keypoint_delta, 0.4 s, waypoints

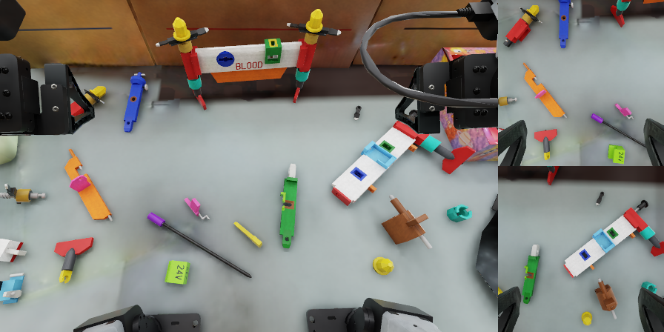R 241 246 197, -1 89 46, 100 -2 5, 98. L -248 237 187, -3 87 49, 100 1 3, 98. Camera 553, 0 90 43, 100 0 0

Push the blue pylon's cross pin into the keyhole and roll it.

L491515528458496504546499507
